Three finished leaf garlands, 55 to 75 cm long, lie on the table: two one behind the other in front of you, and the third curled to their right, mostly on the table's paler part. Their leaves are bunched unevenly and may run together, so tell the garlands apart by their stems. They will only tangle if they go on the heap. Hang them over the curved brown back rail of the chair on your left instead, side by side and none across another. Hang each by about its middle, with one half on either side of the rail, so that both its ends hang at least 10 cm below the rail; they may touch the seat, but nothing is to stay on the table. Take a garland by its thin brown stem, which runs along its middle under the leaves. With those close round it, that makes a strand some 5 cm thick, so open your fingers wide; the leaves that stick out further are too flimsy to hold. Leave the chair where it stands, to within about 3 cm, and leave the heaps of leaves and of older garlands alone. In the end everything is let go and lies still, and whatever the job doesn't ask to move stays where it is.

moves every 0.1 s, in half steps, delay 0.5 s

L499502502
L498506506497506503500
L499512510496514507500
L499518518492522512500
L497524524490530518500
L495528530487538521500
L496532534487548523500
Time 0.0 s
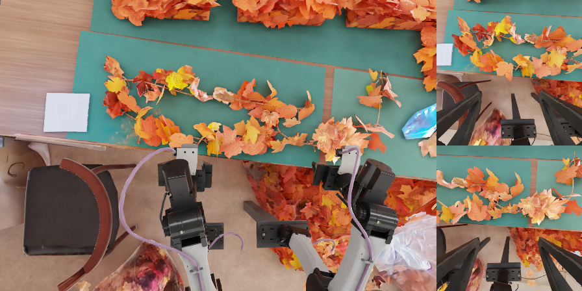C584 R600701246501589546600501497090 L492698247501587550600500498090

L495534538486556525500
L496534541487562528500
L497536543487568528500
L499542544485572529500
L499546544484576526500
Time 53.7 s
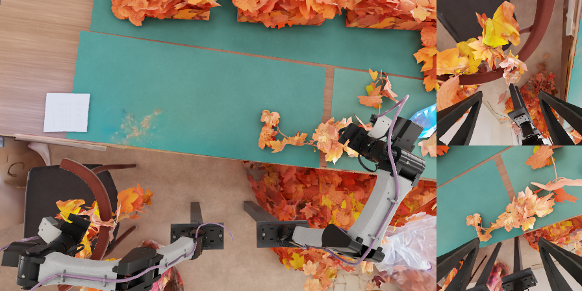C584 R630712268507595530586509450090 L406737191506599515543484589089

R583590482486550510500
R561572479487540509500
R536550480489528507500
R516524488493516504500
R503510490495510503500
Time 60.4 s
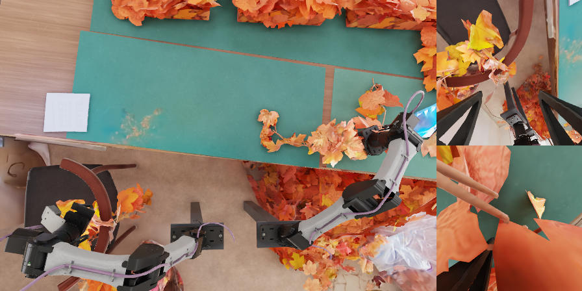C584 R666760267502600502541501409043 L410731202504598519544481588089

R476394511520506489500 L561440559515494505500
R473392515520506489500 L565442555516494503500
R470388516522506488500 L566444552516494501500
R468386517525506487500 L564444549516496501500
R462386515524506489500 L567444548517496499500
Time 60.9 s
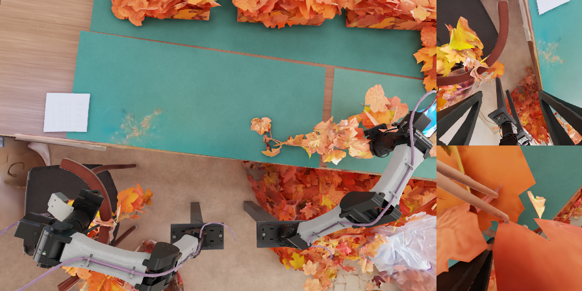C584 R661742268509599510540506409043 L419722215501596527544476587089

R459388517526506489500 L569444548517496499500
R455392516526508489500 L569442548519496500500
R448398513527508494500 L569440546519496500500
R443400516527510494500 L570438545519496500500
R440402517529510494500 L571438543519494500500
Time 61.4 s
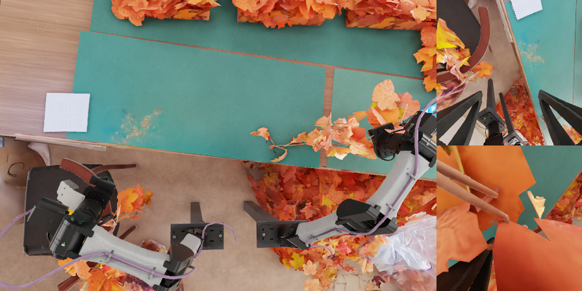C584 R655726268513598517539511408043 L430712226499594535543469585089

R434410517530510497500 L571436543519494500500
R430414516530512499500 L569434542521494498500
R428420516529512501500 L567432541521496498500
R424432516527514506500 L569436540520496496500
R421442518527514508500 L572436539520496496500
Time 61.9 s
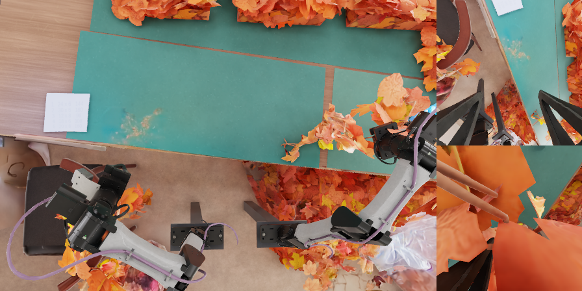C584 R645711269516595526537519409043 L443704236502591542542461582089

R419446517526514510500 L575438536518494495500
R416454516523514513500 L576438532517494493500
R413460517522516517500 L574438531517494493500
R413468517519516519500 L572440531515494492500
R411474517517516520500 L575444527514494490500
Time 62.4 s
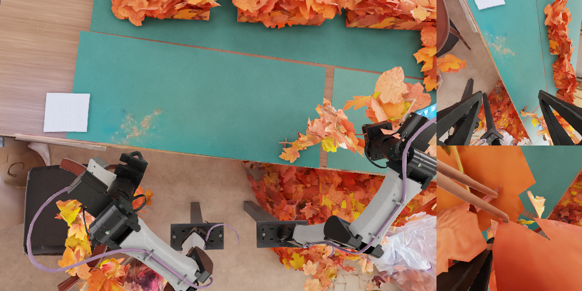C584 R630699270516592536533530410043 L456696245505587550540453578089

R411478519517516520500 L576446525514494490500
R411480517514518521500 L575450523512492489500
R411482517514518521500 L575452521511492491500
R411482519514518523500 L575452521511490491500
R411482517514518523500 L571454520509490490500
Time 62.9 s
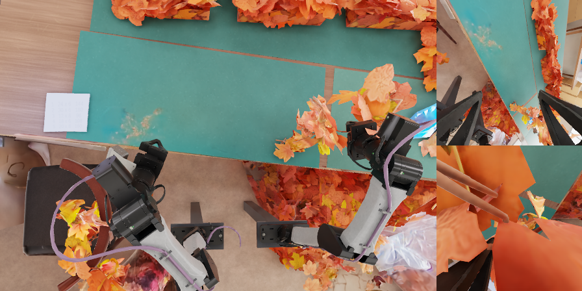C584 R612693271510590542525539411043 L470688253510583555537445575089

R411482519514518523500 L569456521509490490500
R410482520514518523500 L569460521509490492500
R409482522514518523500 L568470523505490491500
R411484525513518525500 L568476523503488490500
R410484527511518524500 L568474523503488490500
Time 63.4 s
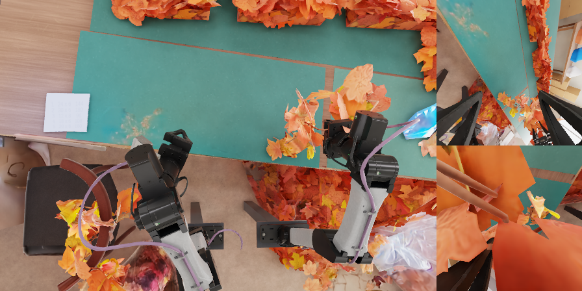C584 R593694273502590543515542411043 L488682259518580558532440573089

R409486531511518524500 L569474521505488491500
R406488534509516524500 L570476517505488491500
R405490536509516524500 L569480513505486491500
R411490538508516523500 L562478515505486491500
R431488533509514519500 L543478515508488494500
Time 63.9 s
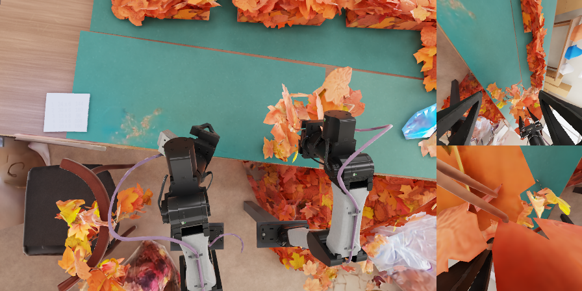C584 R575694272493590543504543410043 L505676262523578559527437573089

R460486529510512514500 L533478516507488496500
R480486525510508509500 L530482511507488496500
R488486526511506505500 L532482512507490496500
R488486526511504505500 L527484508507492498500
R489486524511502505500 L519482512509492499500
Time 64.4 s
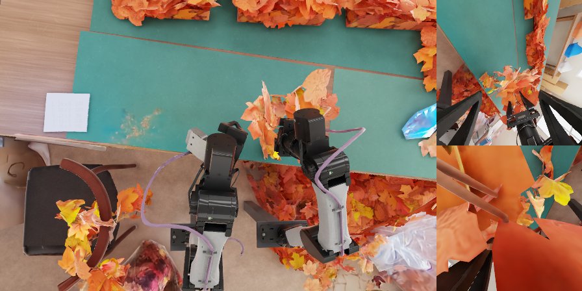C584 R558694273486590542494542409043 L522675263528577557522437575089

R489486524511502504500 L515482511509494499500
R489488522510502503500 L514484509509494499500
R490492518508500502500 L516482509509494499500
R495496511 L516482509508496500500
R501498504 L513482512508496500500
